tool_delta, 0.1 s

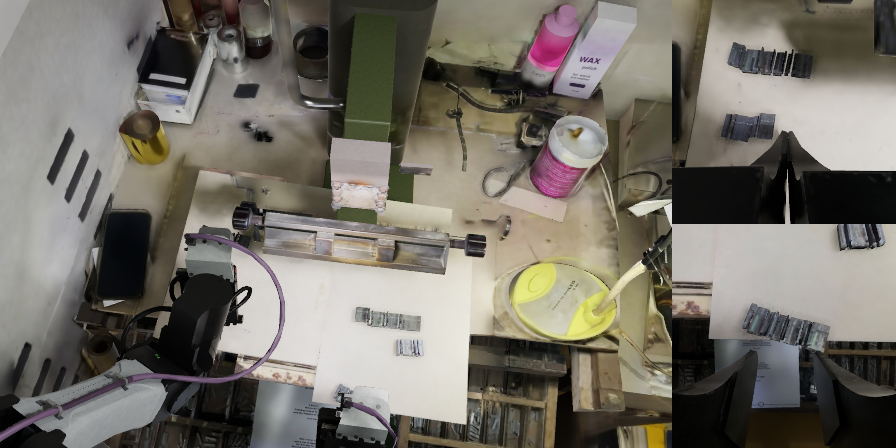R 43 879 115, 11 51 85, 99 -1 -13, 46. L -155 864 318, 6 49 87, 100 0 -7, 0. Camera 901, 2 90 43, 100 -2 0

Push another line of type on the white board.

R502500500500501500501 L507497499502501500500
